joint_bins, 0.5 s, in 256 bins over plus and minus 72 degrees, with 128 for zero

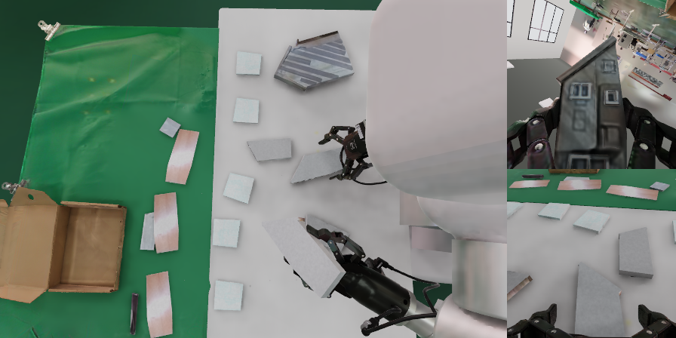R joints -32 25 -117 102 68 16 28, 87 -107 48, 60 28 -75, 31 -94 -10, 105. L joints 31 -24 99 -90 0 -76 64, 189 130 343, 89 -42 17, 45 78 -42, 72. Camera 279 105 990, 2 -18 -98, -100 -9 0

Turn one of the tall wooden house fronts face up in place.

127 124 126 122 122 135 123 226 139 130 137 119 103 129 96 118
